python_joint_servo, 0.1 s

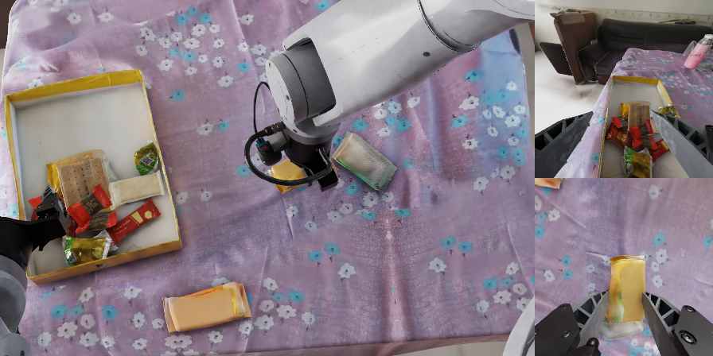R joints 26 -66 -71 -100 70 22 24, 371 -194 59, 0 0 -100, 100 -3 0, 38. L joints 98 -56 -82 -126 -52 51 28, 452 186 168, 80 -15 -58, -16 -99 4, 83. Camera 100 2 825, 34 -17 -93, -44 -90 0
right.servo_j([0.452, -1.159, -1.239, -1.750, 1.223, 0.383, 0.413])
right.gripper.move(0.038)
left.servo_j([1.707, -0.983, -1.427, -2.205, -0.916, 0.888, 0.488])
left.gripper.move(0.083)

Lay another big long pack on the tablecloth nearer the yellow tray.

right.servo_j([0.417, -1.196, -1.165, -1.636, 1.364, 0.480, 0.442])
right.gripper.move(0.033)
